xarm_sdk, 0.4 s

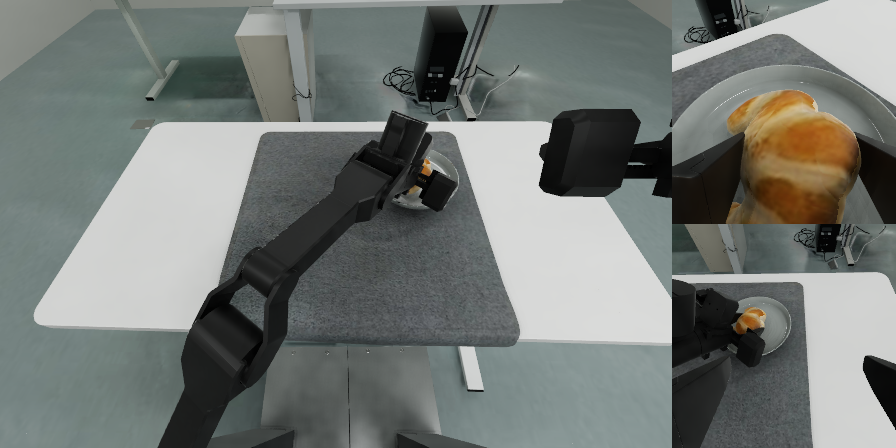R 353 -245 288, 78 3 -62, 1 -100 -2, 86. L 555 -144 58, 67 -51 -54, -61 -79 -1, 61. Camera 134 4 482, 56 3 -83, 2 -100 -3
right.set_servo_cartesian([353.3, -244.6, 288.4, -177.9, -51.3, -0.9])
right.set_gripper_position(848)
left.set_servo_cartesian([554.7, -144.0, 58.5, -178.9, -57.0, -38.6])
left.set_gripper_position(601)

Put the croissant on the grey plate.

left.set_servo_cartesian([555.3, -144.6, 50.3, -179.3, -56.5, -38.2])
left.set_gripper_position(546)
